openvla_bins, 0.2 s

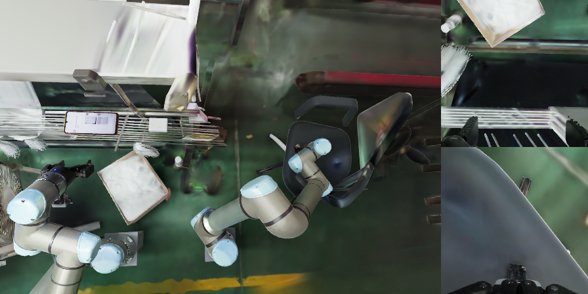R 440 48 1468, -7 16 98, -60 -80 9, 1. L -520 57 938, -11 -32 94, -99 -1 -12, 87. Camera 1800, 11 -20 -97

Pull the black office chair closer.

123 129 127 128 128 128 1 128 128 128 128 128 128 254
